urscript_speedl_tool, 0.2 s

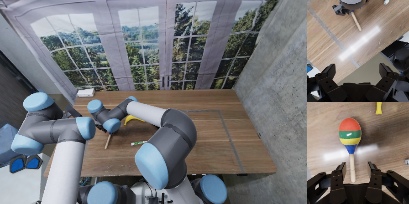R -308 856 440, -1 100 0, 98 1 -18, 42. L -397 649 302, -1 100 1, 80 1 -60, 85. Camera 956, -1 78 63, 100 1 0

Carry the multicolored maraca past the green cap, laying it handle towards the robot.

speedl(in_tool([-0.006, -0.040, 0.016, 0.01, 0.01, -0.04]), a=5) # right
rq_move(128) # right
speedl(in_tool([0.000, 0.000, 0.000, 0.00, 0.00, 0.00]), a=5) # left
rq_move(0) # left
